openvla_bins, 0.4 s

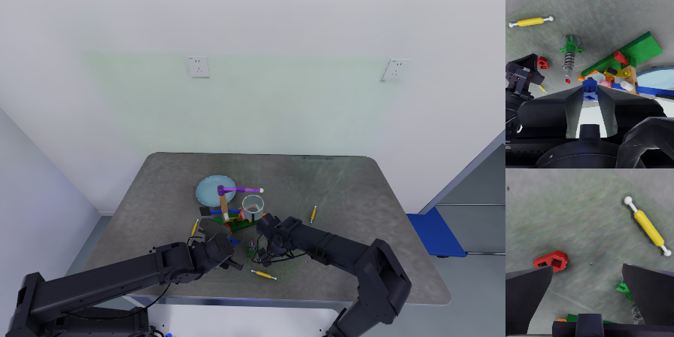R 90 318 780, 0 56 83, -87 42 -28, 73. L -85 264 676, 28 14 95, -89 -32 31, 14. Camera 849, 0 -70 -71

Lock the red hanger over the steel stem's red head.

145 121 145 111 108 100 211 154 124 142 128 128 128 0
